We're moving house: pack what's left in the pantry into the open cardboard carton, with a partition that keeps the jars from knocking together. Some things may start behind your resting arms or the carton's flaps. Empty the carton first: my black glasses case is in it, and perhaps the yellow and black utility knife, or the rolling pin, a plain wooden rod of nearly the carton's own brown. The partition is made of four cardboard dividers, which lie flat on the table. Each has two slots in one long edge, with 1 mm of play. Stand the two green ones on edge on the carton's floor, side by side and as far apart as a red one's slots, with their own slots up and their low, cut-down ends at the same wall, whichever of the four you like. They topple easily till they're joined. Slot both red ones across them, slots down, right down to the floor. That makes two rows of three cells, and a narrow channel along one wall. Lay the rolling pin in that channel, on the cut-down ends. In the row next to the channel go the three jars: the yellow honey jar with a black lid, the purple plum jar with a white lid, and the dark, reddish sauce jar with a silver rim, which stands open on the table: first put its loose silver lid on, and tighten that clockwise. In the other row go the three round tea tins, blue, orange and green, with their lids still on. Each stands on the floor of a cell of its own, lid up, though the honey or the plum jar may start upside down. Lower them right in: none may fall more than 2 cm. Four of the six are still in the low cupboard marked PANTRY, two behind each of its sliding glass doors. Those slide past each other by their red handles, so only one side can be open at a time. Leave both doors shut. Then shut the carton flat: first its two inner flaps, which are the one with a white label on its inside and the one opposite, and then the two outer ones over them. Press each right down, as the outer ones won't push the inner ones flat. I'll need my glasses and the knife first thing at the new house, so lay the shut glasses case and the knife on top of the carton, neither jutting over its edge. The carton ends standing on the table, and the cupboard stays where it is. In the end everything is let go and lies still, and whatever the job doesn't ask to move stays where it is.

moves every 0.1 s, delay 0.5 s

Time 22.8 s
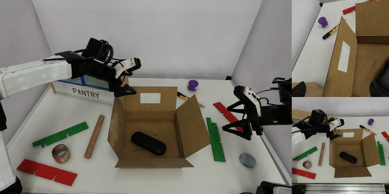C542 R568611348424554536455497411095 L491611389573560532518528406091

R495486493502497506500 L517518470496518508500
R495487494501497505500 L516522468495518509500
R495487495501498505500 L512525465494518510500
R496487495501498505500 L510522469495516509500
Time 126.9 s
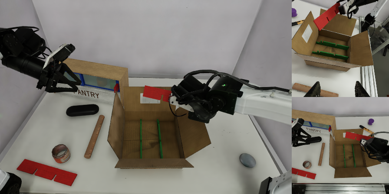C542 R550613367523562575483579441043 L451588359586550497511475404049

R496478484507492491490 L540512497490504509500
R497479485507492492490 L540512495491504509500
R498480486507493492490 L541513493492504508500
R499481487507493493490 L539517491492503508500
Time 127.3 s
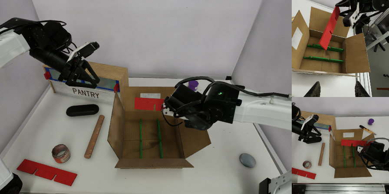C542 R543612361518558579499581441043 L465588361583554484504467406049

R501482489507494493490 L536517489493502508500
R501483489506494494490 L536517489495502508500
R501484489506495494490 L535516489496502507500
R503484491505496495490 L529514491497502506500
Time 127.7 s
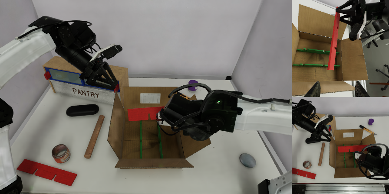C542 R538610354512555583513582444043 L481591361578557473498459409049

R506485495505499496490 L525514492498501504500
R509485499505500498490 L521512494499500503500
R510485501505501498490 L518511495
R509485501505501499490 L517511497
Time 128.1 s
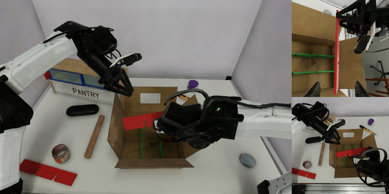C542 R535610351508553584521582446043 L492595357573559466496454411049

R509485501505502499490 L515513498500500502500
R509485501505502499490 L511515498
R508486501504501500490 L508517498499500503500
R506487501503501501490 L507515498500500503500
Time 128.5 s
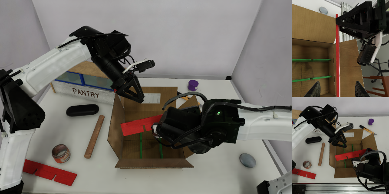C542 R534610349506553585525581448043 L500597354570560463494452412049

R503489500502501502490 L506514496500500503500
R501494500 L507514496500500503500
R498497500 L505514497499500503500
R497499500 L503511499
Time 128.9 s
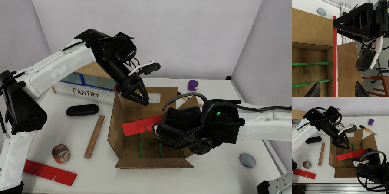C542 R535609349508551586527582449043 L504599352570560462494452413049

R497500500 L502510501
R497502500 L501510501
R498502500 L501510501
R498502500 L501509501
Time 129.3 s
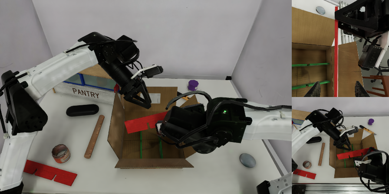C542 R537606349508549587527583451043 L505601351569561461493451413049

R498502500 L501506501
R498502500 L501503500
R499502500
hold
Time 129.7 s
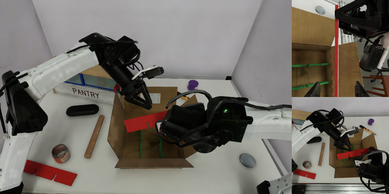C542 R536605349508549587526583451043 L506602350569561461494451413049

hold
hold
hold
L506502499501500499500
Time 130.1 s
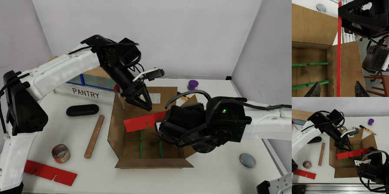C542 R536606349508549587526583451043 L506603351568562461494451413049

L512505498502499499500
L515508496
L515507495
L511502497502500498500
L508499499503500497500
L507498499502500498500
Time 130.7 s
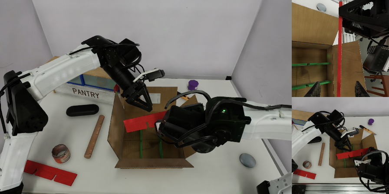C542 R536606349508549587526583451043 L507604350568562461495451413049

L507500498
L505498498
L505500497
L503502497
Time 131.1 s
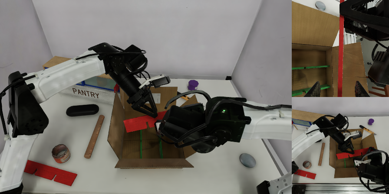C542 R536606349508549587526583451043 L511608348568562461494451413049

L503503496
L502498497
L502492499
L500488500502500497500
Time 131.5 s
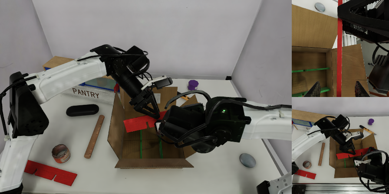C542 R536606349508549587526583451043 L512609347568562461494452413049

L499488500502500498500
L499488500
L499488500
L499488500
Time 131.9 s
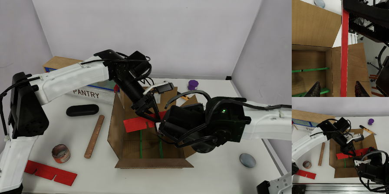C542 R536606349508549587526583451043 L514613346567563460495450413049

L499489500
L499490500
L499493499
L498495499
L499496499
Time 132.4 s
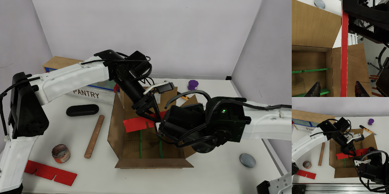C542 R536606349508549587526583451043 L514612346567563460495451413049

L499496500
L499496500
L499496500
L500496500
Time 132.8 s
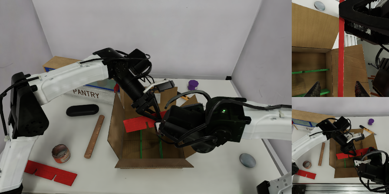C542 R536606349508549587526583451043 L514611346567563461495451413049

L500497500
hold
hold
hold
hold
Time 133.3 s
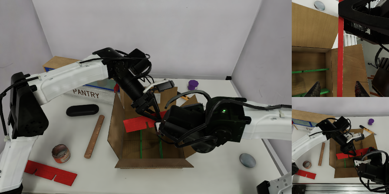C542 R536606349508549587525583451043 L513610346567563461494451413049

L500501500500500500460
L500501500500500500460
L500501500500500500464
L500501500500500500489
L500501499500500500495
